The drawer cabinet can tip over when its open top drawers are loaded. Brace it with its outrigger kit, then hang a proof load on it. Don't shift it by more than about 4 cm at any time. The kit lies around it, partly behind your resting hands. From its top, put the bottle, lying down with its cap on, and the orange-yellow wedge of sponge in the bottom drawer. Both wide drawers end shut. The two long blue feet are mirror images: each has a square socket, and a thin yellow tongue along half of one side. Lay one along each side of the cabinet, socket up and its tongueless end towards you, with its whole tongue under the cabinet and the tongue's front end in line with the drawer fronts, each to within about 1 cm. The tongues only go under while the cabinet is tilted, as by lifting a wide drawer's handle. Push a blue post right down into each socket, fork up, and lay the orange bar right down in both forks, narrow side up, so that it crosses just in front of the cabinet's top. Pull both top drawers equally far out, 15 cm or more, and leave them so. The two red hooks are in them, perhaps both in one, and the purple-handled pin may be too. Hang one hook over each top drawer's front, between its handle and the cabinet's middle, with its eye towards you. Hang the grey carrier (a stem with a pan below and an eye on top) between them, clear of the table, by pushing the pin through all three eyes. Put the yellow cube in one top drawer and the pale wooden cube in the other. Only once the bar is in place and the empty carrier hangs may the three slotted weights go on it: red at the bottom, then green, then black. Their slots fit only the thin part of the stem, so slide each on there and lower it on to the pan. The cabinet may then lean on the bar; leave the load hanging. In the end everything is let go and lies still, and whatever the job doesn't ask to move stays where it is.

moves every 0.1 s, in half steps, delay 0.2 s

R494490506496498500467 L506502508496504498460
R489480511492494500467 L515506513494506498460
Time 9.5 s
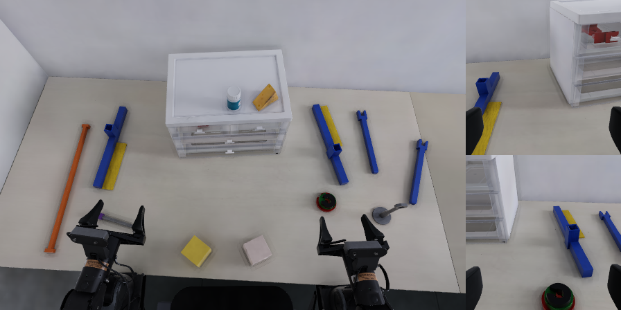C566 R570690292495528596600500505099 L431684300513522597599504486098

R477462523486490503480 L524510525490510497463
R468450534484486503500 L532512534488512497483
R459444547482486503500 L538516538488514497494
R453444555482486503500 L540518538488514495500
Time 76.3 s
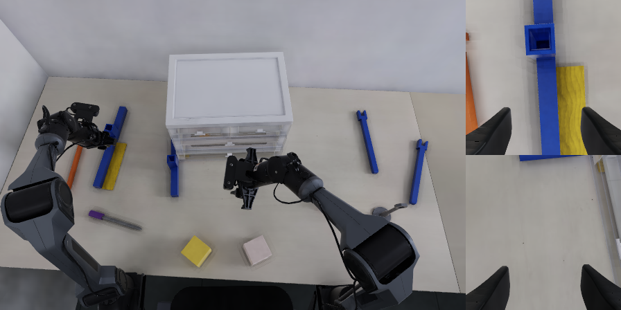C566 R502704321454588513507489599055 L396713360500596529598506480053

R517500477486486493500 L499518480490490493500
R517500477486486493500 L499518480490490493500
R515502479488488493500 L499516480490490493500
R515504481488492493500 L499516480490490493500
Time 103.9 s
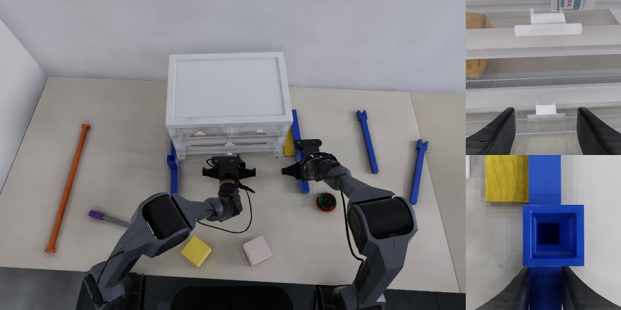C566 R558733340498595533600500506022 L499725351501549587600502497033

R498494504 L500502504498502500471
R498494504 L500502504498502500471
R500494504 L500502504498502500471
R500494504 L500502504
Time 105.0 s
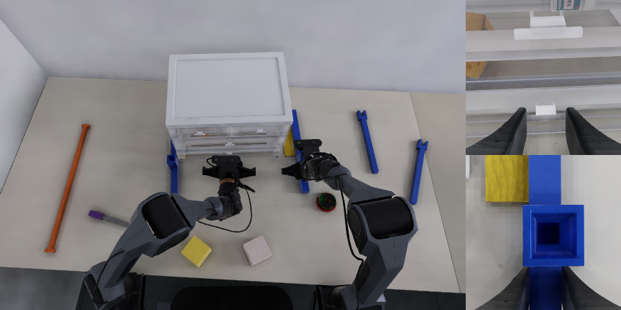C566 R558733340498595533600500506022 L499725351502550587600502497029

R500494504 L498414498
R500494504 L499398510508498500490
R498494504 L499404514512498501490
R498494504 L497410518516498503490
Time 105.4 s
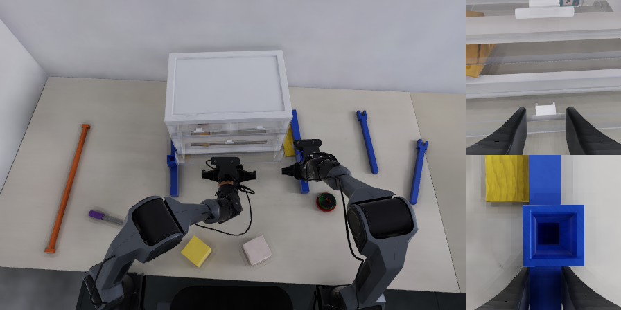C566 R558733340498595533600500506022 L499722347503557582600501496029

R500494504 L497418522520498503490
R500494504 L499422522522498503490
R498494504 L497424522522498503490
R500494504 L499424522522498503490
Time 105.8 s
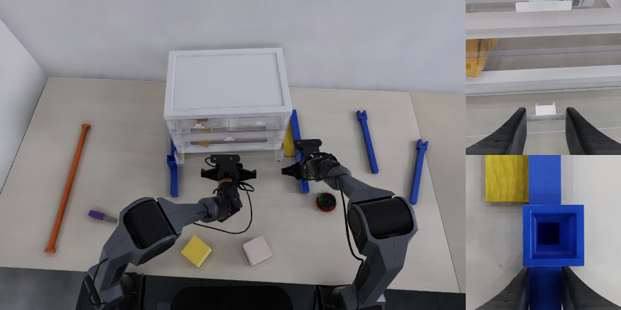C566 R558733340498595533600500506022 L498720346503559581600500496029

R500494504 L497424522522498503490
R498494504 L497424522522498503490
R500494504 L497424524522498503490
R500494504 L497424524522498503490
R500494504 L499424522522498503490
R500494504 L499424522522498503490
R500494504 L497424522522498503490
R500494504 L499424522522498503490
R500496504 L499424522522498503490
R500496504 L499424522522498503490
R500496504 L497424524522498503490
R500496502 L497424524522498503490
R500496502 L497430522520498503490
R500496502 L499436520520498503490
L499438520520498503490
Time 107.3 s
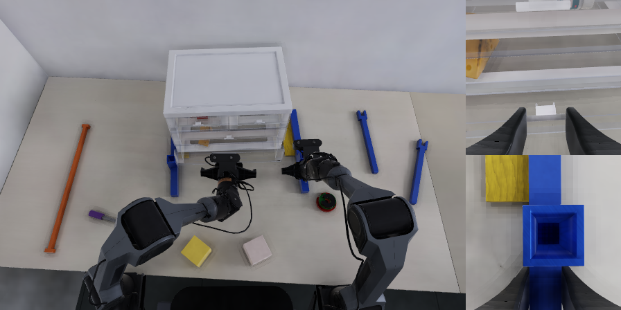C566 R558733340498594533600500506022 L498719346503558581600501496029

L499440520520498503490
L499440520520498503490
L499440520520496503490
L499440520520496503490
L499440520520498503490
L497440520520498501490
L499442520520498501490
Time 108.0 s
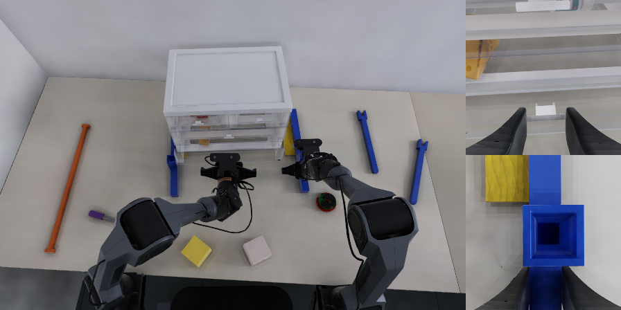C566 R558733341498594533600500506022 L498718347503558581600501496029

R482500501 L497442520520496501490
R466500502 L499440520520496501490
R452502503 L499440520520498501490
R446504501 L499440520520498501490
R450508497 L499442520520498501490
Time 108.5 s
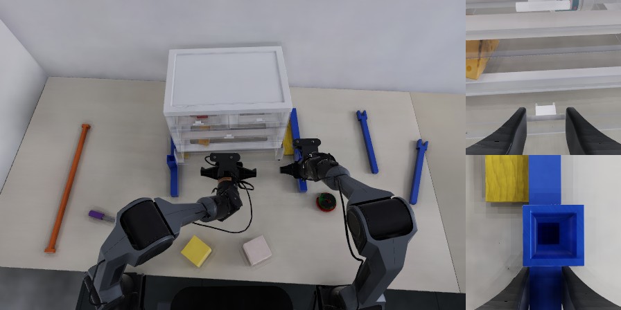C566 R554732341497594535600501504022 L498718347503558581600501496029

R446510497498494496490 L499442518520498501490
R452508499498490496490 L499442518520498501490
R456504501500486494490 L499442518520498501490
R468502504502482494490 L499442518520498501490
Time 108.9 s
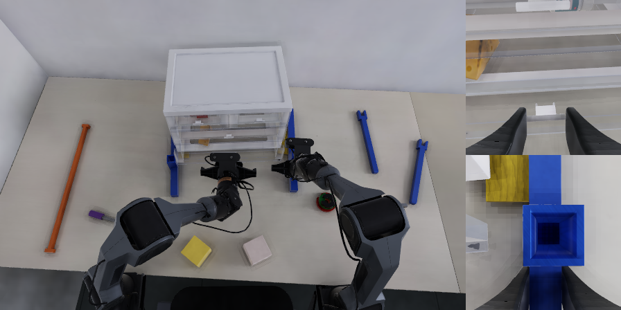C566 R549733341499595533600503496022 L498718347503558581600501496029

R482502503502486494490 L499442518520498501490
R494504502500492496490 L499448518518496501490
R498506502500494496490 L499460514514496501490
R498506500500494496490 L498494506508498502490
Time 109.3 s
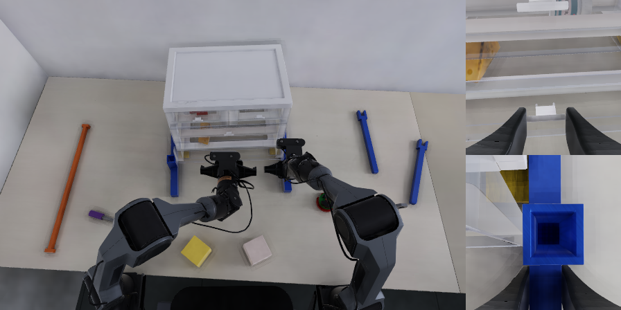C566 R545732341498594534600502502022 L499714348503554584600501496029

R498506500500494496490 L498522500
R500506500 L498542496
R500506500 L498560492
R500506500 L497572486
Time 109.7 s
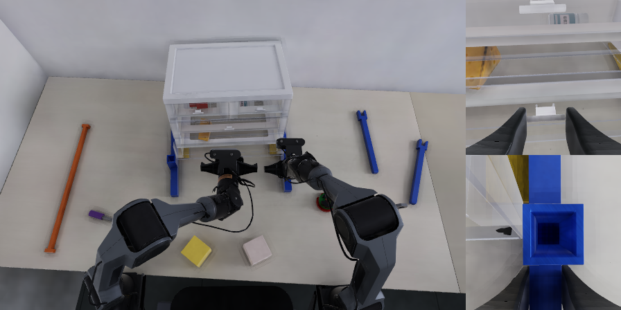C566 R545732341498594534600501503022 L499712349503550587600500496029

R498506500 L497580484494498502490
R498506500 L497584480492498502490
R498506500 L497588476488500503490
R498506500500494496490 L495582476486500503490
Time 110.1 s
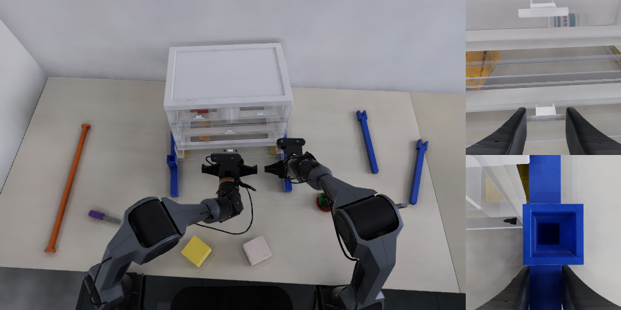C566 R545732341498594534600501502022 L499717350502545589600501497029

R498504502500494498490 L494580474486500501490
L494574474486500501490
L494570474486500503490
R496500502 L495566476486500503490
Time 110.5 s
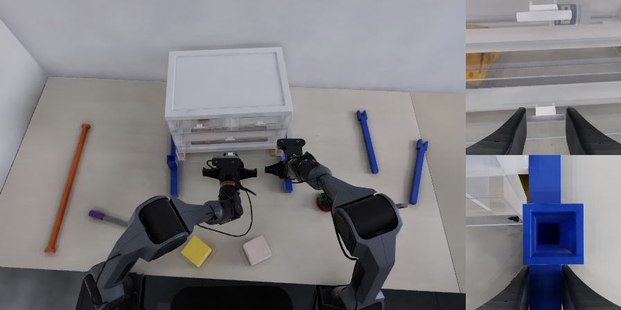C566 R545733341499594533600501503022 L499722350502545589600501497029

R496500502 L494568474486500503490
R496500502 L494570474486500503490
R496500502 L494574472484500503490
R496500502 L494570472482500503490
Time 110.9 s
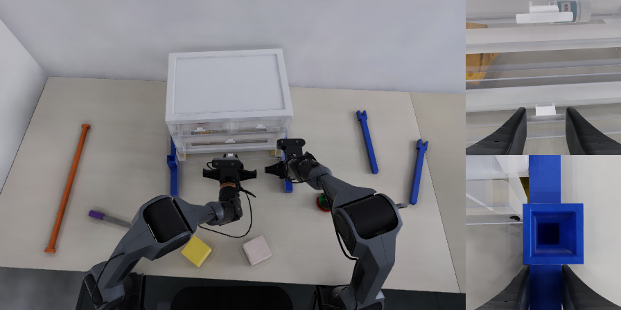C566 R546733341499594533600500503022 L499723350502544590600501497029

R496500502 L494568472482500503490
R496500502 L494566472480500501490
R496500502 L494564472482500501490
R496500502 L494564472482500503490
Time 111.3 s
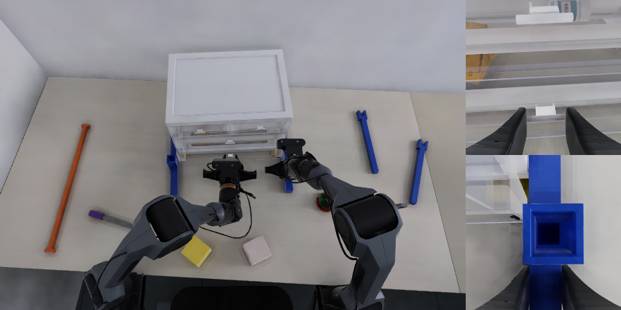C566 R546733341499594533600500503022 L499724350502543590600502497029

R496500502 L494564472480500503490
R496500502 L494564472480500503490
R496500502 L494564472480500501490
R496500502 L494564472480500501490
R496500500 L494564472480500501490
R496500502 L494564472480500503490
L494564472480500503490
L494564472480500501490
L494564472480500501490
L494564472480500501490
L494564472480500503490
L494564472480500503490
L494564472480500501490
L494564472480500501490
L494564472480500501490
L494564472480500503490
L494564472480500503490
L494564472480500503490
L494564472480500501490
L494564472480500501490
R498498500500500500523 L495556482480498501490
R498500500500500500523 L494548492480498501490
R498500498500502500519 L494540500482498501490
R515508487494510498500 L494534506482498499490
R519484477494512498500 L494528508482498499490
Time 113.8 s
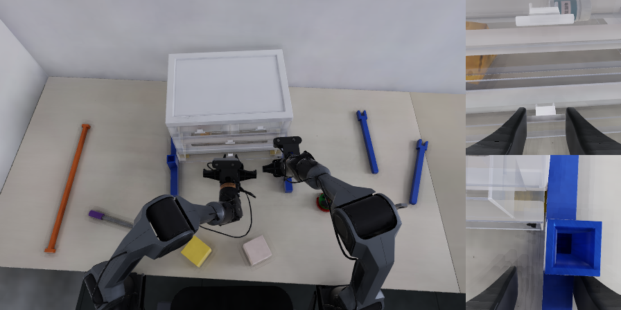C566 R543732343496593536600500509044 L499724351502543590600502497029

R520460467492514500500 L495522510484498499490
R525436456492514500500 L496524504484498499490
R529428446490516501500 L496524500486498499490
R539450444484518499500 L496526500488498499490
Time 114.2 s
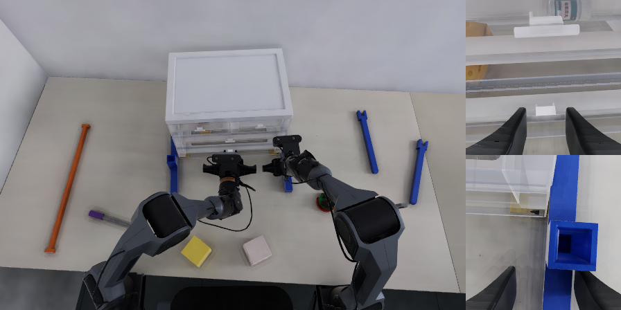C566 R542725343495592539599500512044 L499723354502546589600501497029

R573486441480524497500 L496528498488498499490
R601512442476528497500 L496528496488498499490
R621522443476530497500 L496530494490498499490
R603526446476528499500 L496530494490498499490
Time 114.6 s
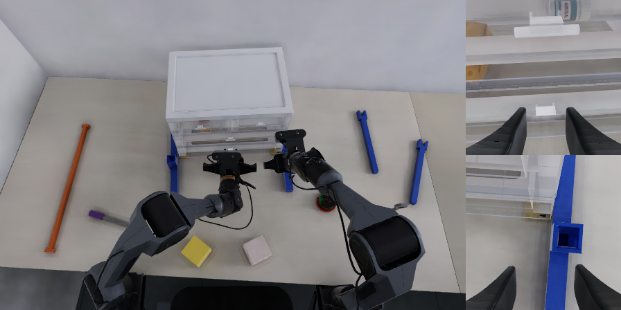C566 R545715341495591542599500512044 L499722355502546589600501497029

R601526446476528499500 L496530494490498499519
R603528446476528501500 L496530494490498499519
R617528443476530501500 L496530494490498499516
R595528444476528501500 L487542491486496501500
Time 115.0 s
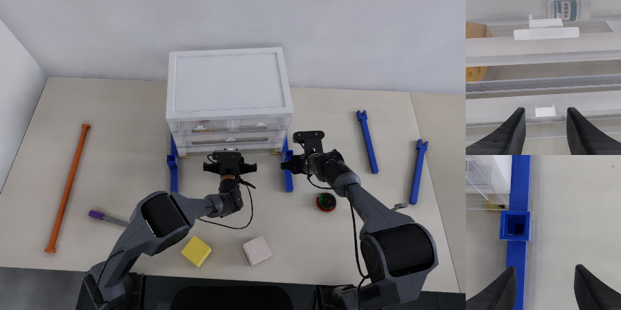C566 R558714339498592540600500507044 L501721355504545589600500496045

R593528442476528503500 L481548491486494501500
R597528440476528505500 L483546491486496501500
R608528435476530505500 L483546491486496501500
R586528439476528505500 L483546491486494501500
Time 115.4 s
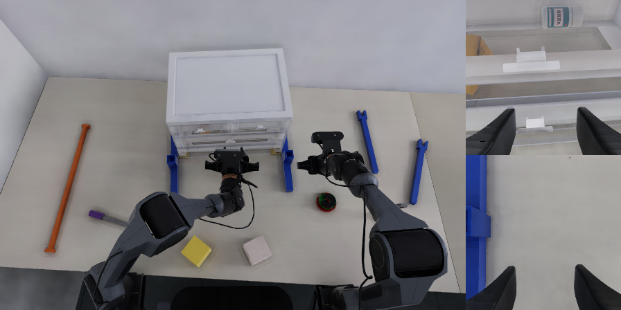C566 R571715338501592539600498502044 L501720355504545589600500495047

R580528437476526507500 L483538477486494501500
R584528437476528507500 L482532465486496501500
R596528434477530509500 L481526453486496501500
R576528437477526509500 L479534453484494503500
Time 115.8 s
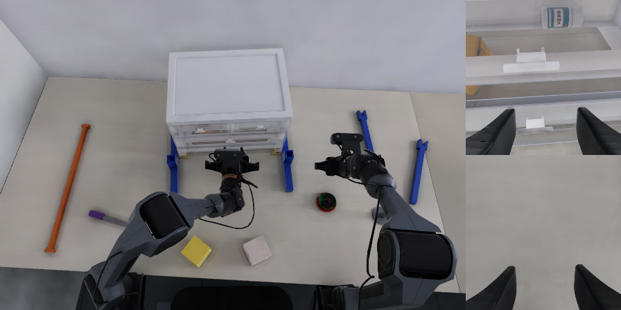C566 R584715336504593537600497496044 L501718355504544590600500496047

R574528439477526511500 L481542447482494503500
R577528441477526513500 L479544445482494503500
R589530440477528513500 L478542441482496503500
R567530442479526513500 L479544449482496503500
